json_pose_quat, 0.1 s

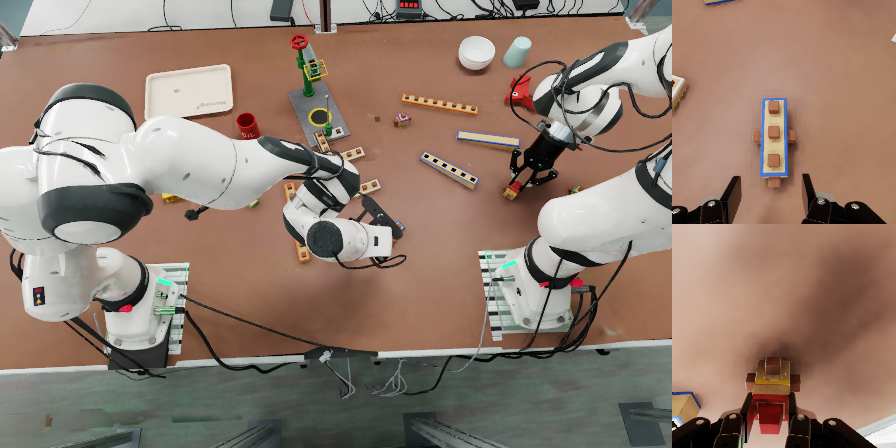R 255 -545 52, -35 31 -88, -70 -72 3, 31. L 91 -106 82, 30 -39 -87, -80 -60 0, 54. Camera -257 11 1030, 39 -1 -92, -5 -100 -1
{"right": {"position": [0.255, -0.545, 0.052], "rotation": [0.079, -0.898, 0.368, 0.228], "gripper": 0.031}, "left": {"position": [0.091, -0.106, 0.082], "rotation": [0.111, 0.866, -0.431, 0.227], "gripper": 0.054}}

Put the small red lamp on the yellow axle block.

{"right": {"position": [0.257, -0.547, 0.041], "rotation": [0.073, -0.897, 0.365, 0.239], "gripper": 0.000}}
